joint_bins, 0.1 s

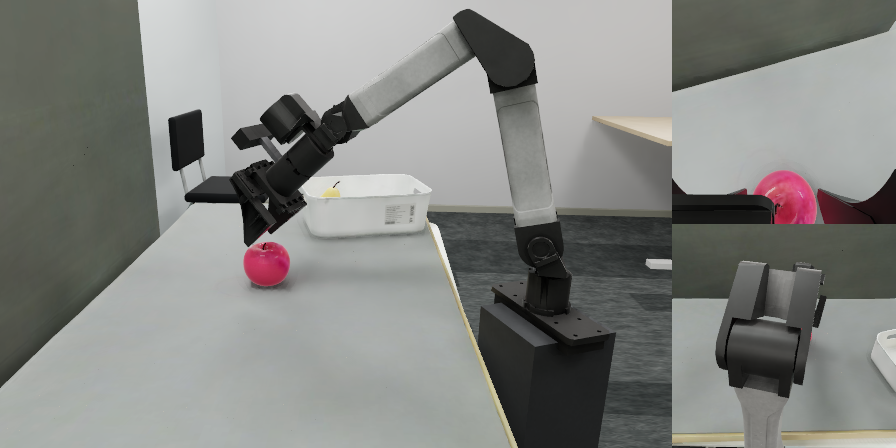R joints -34 104 69 -8 5 5, 269 385 89, 48 56 -68, 76 -65 -1, 74. Camera -662 550 393, 91 -29 -29, -31 -95 0

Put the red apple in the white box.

128 129 127 130 128 128 255
